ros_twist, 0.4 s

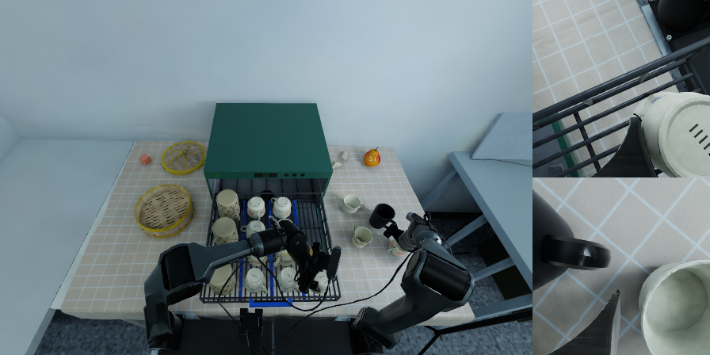R 273 -496 51, 23 -24 -94, -73 -68 0, 92. L 118 -153 155, -20 -46 -86, -92 38 0, 58. Camera -97 12 897, 62 0 -78, 2 -100 2

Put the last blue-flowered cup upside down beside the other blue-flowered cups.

right_twist: {linear: {x: 0.000, y: 0.000, z: 0.000}, angular: {x: 0.00, y: 0.00, z: 0.00}}
right_gripper: {position: 0.092}
left_twist: {linear: {x: 0.002, y: -0.005, z: 0.000}, angular: {x: -0.02, y: -0.02, z: -0.01}}
left_gripper: {position: 0.045}
